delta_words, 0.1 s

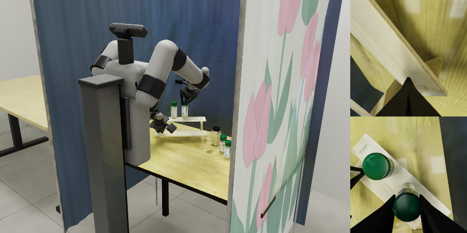R 56 560 1762, -31 91 29, 70 2 71, 33. L -76 707 1689, 12 86 49, -61 45 -65, 0. Camera 768, 0 34 94, 100 0 0

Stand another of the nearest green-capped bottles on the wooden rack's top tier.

R left 2 up 3 away 6 tipaway 0 close 33 L left 2 down 5 near 5 tipnear 1
